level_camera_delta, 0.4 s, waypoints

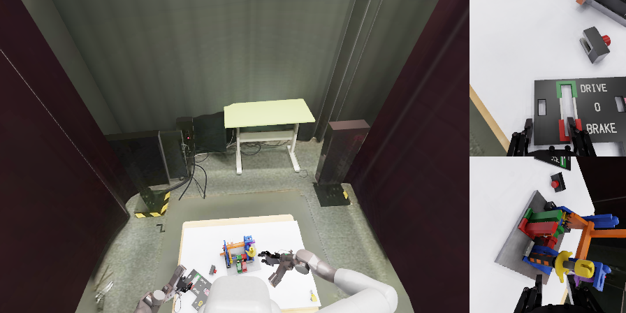R 110 1238 426, -70 64 30, -47 -74 49, 33. L -322 1364 345, 37 78 51, 81 -1 -58, 49. Camera 1386, -2 71 71, 100 3 0

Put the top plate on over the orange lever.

R500500500500500500501 L503505505500500500458
